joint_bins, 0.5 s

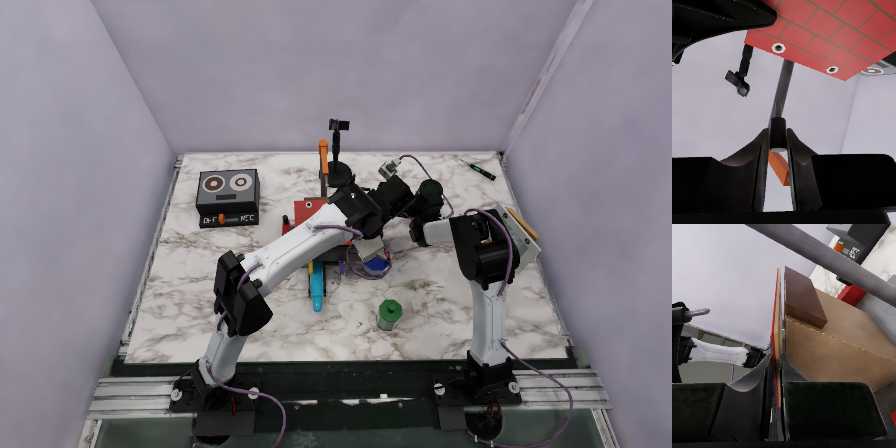R joints 14 127 68 70 -70 74, 407 -28 166, 11 99 7, 45 1 -89, 5. L joints -55 118 123 -73 -40 101, 377 9 272, 70 13 -71, -43 87 -26, 15. Camera -158 45 954, 56 -2 -83, -2 -100 2

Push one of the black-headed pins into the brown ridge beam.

128 130 129 130 128 129 0 131 135 136 125 138 130 0
